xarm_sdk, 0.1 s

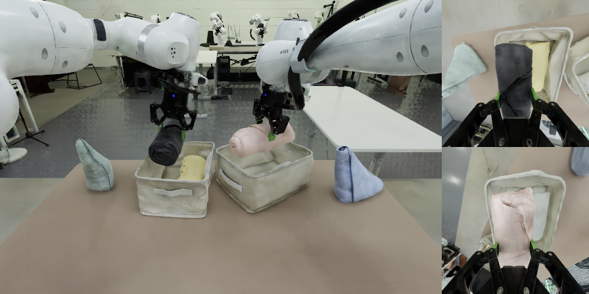R 632 -155 207, 17 10 -98, -84 -50 -20, 68. L 607 149 210, 1 20 -98, -4 -98 -20, 66. Camera -101 -14 556, 88 1 -48, 0 -100 0
right.set_servo_cartesian([632.1, -154.6, 206.7, -168.6, 0.1, -59.4])
right.set_gripper_position(670)
left.set_servo_cartesian([607.0, 149.1, 210.5, -168.6, -0.4, -2.3])
left.set_gripper_position(648)

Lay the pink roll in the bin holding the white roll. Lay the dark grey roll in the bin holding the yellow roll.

right.set_servo_cartesian([638.5, -156.9, 204.3, -168.5, 0.1, -59.5])
right.set_gripper_position(271)
left.set_servo_cartesian([609.2, 144.7, 209.1, -168.3, -0.2, -2.4])
left.set_gripper_position(257)
